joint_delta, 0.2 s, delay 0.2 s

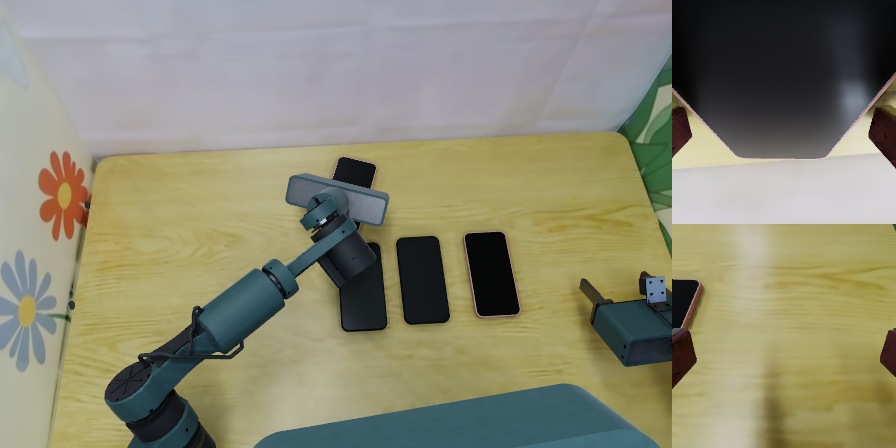R joints 92 -85 70 135 -19 -65 -157, 316 -417 93, 78 0 -62, -3 -100 -4, 86. L joints 7 121 -20 -27 -26 54 140, 574 -54 18, 51 -24 -82, 42 91 0, 86. Camera 142 38 870, 40 -6 -91, -16 -99 0

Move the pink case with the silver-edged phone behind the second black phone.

L533424472251553665455500
